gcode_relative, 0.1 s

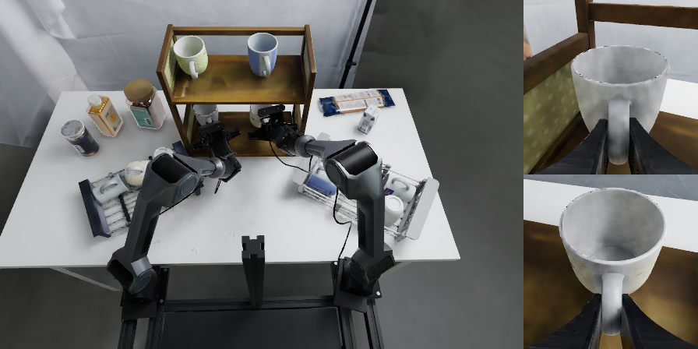R 488 -57 88, 76 26 -60, 28 -96 -7, 13. L 499 134 82, 92 32 -21, 34 -94 1, 13. Camera -162 -22 900, 49 -2 -87, -2 -100 0

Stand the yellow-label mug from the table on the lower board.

T1 G91 G1 X-0.1 Y0.4 Z-3.0 A-0.2 B0.0 C0.0 S0.0
T2 G91 G1 X-0.2 Y0.4 Z-1.6 A0.0 B0.0 C0.0 S0.0
